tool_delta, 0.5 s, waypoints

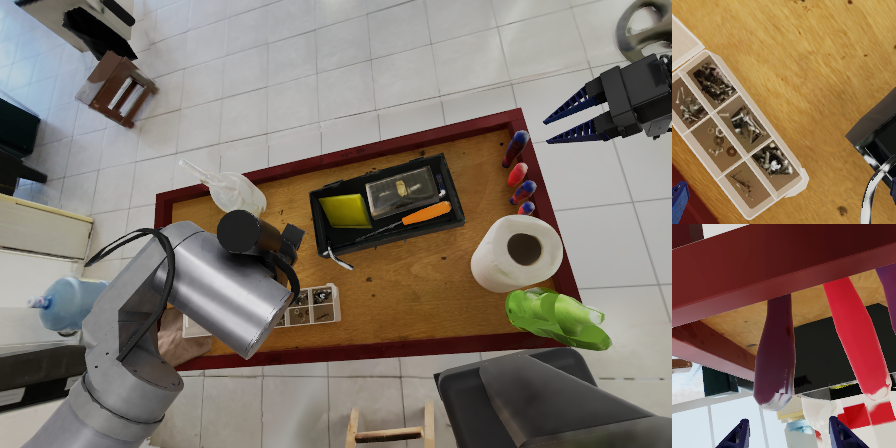R 220 589 311, -77 63 -4, -9 -17 -98, 42. L -255 507 66, -29 94 17, 49 -1 87, 102. Camera 703, -28 92 27, 96 29 0

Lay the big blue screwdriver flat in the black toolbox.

R507495499501499505501 L500500500500500500501
